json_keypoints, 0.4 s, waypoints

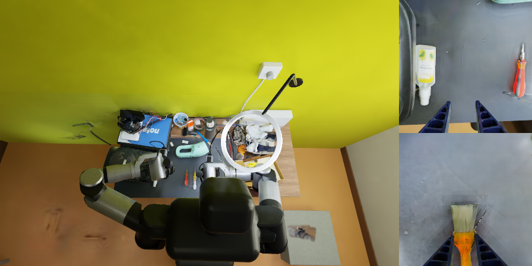R 276 -24 22, 26 -5 -97, -1 -100 5, 23. L 260 246 151, 14 0 -99, 0 -100 0, 29. Camera 61 57 1308, 36 -1 -93, 2 -100 1
{"right": {"points": [245.0, -18.0, 138.0, 276.1, -2.7, 21.1, 275.5, -46.0, 23.3]}, "left": {"points": [243.0, 245.9, 270.1, 259.6, 221.6, 151.2, 259.8, 270.4, 151.3]}}

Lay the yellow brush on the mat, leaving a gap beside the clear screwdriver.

{"right": {"points": [244.8, -17.7, 132.1, 276.0, 4.9, 15.1, 275.2, -51.3, 17.5]}, "left": {"points": [243.1, 246.0, 270.0, 259.6, 221.5, 151.1, 259.8, 270.9, 151.2]}}
